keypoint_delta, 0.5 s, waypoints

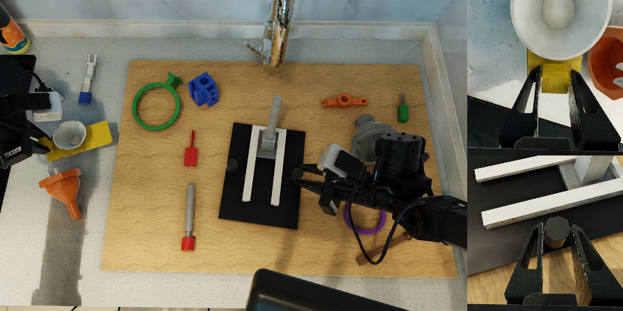R 129 659 211, -78 51 37, 43 0 90, 21. L -357 635 264, 26 96 8, 34 -2 -94, 20. Camera 706, 0 93 36, 100 0 0

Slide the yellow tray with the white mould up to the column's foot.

R500500500506500513494500487 L567465475493501528495499499
